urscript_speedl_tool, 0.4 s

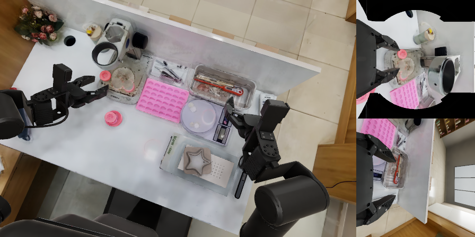R 235 596 166, 13 60 79, 99 1 -16, 108. L -310 708 263, 38 71 60, 85 -1 -53, 65. Camera 780, 0 99 17, 100 0 0

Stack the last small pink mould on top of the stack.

speedl(in_tool([0.000, 0.000, 0.000, 0.00, 0.00, 0.00]), a=5) # right
rq_move(0) # right
speedl(in_tool([0.018, -0.042, 0.032, 0.01, 0.00, 0.00]), a=5) # left
rq_move(101) # left
